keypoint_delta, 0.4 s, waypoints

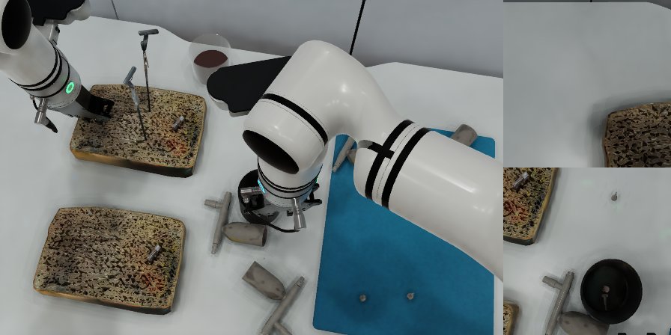R 35 679 266, 0 99 16, 99 -2 13, 20. L -227 727 427, 4 97 26, 98 0 -18, 14. Camera 775, 0 90 43, 100 0 0

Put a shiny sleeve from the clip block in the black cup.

R619522387493502484501503489 L502500500488501502515501497
